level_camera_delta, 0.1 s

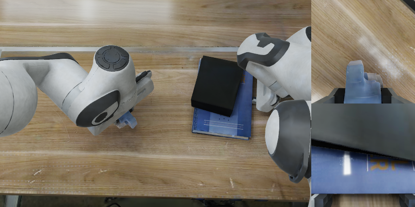R 301 1021 542, -29 96 4, 14 0 99, 78. L -89 940 415, 0 100 0, -74 0 -67, 37. Camera 1040, 0 90 43, 100 0 0

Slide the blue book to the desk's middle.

R455500507499490500500 L441501537500495499494
